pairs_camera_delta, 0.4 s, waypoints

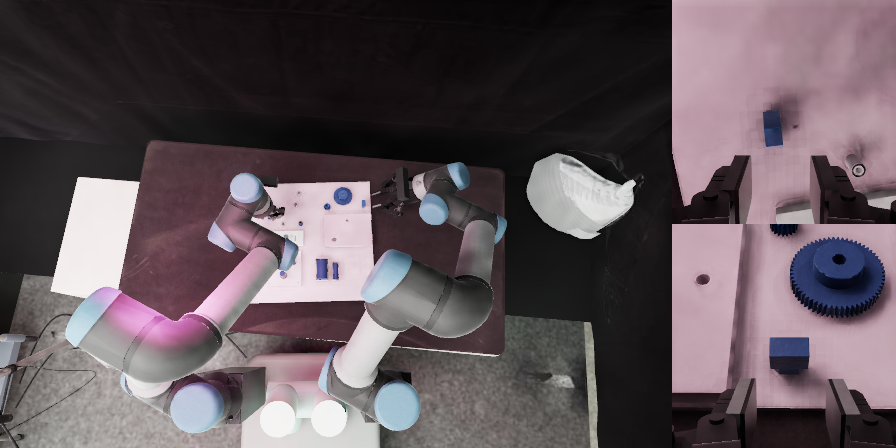R 132 -74 1462, -71 20 67, -3 -97 26, 31. L -211 -26 1428, 4 23 97, 99 11 -7, 26. Camera 1445, 1 -26 -97

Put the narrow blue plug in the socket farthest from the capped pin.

R: position x=+0 y=+0 z=+0 grip=+1 | L: position x=+0 y=-14 z=+2 rotation rx=-2.1 ry=-4.0 rz=-4.9
